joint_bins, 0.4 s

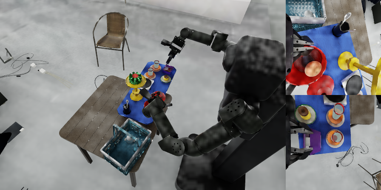R joints -50 -57 39 -68 -91 78 -26, 505 -466 244, 30 -2 -95, -7 -100 0, 44. L joints -38 27 -44 -93 95 67 58, 493 75 190, 42 -17 -89, -36 -93 0, 7. Camera 228 750 1192, 26 -60 -75, -92 -39 0

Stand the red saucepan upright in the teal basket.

128 127 128 127 126 128 126 107 128 128 128 128 128 128 128 0
